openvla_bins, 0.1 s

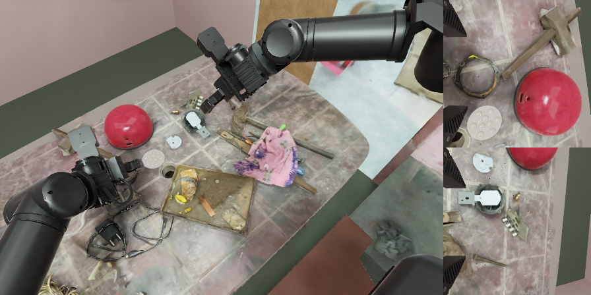R -6 -137 811, -25 13 96, 76 -59 27, 92. L -289 77 779, -20 12 97, 90 -38 23, 94. Camera 752, 0 -56 -83

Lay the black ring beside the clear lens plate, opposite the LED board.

128 128 128 128 128 128 216 130 130 113 128 128 128 222
